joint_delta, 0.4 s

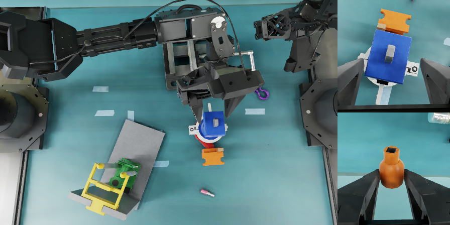R joints -45 -14 53 -21 26 -133, 242 -269 80, 43 22 -87, -28 95 10, 25. L joints 11 44 -42 -40 90 84, -31 -92 155, -65 -8 -75, -24 96 10, 63. Camera -142 2 673, 23 2 -97, -1 -100 -2

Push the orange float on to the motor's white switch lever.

R530367649521333600488 L476387631563369333508
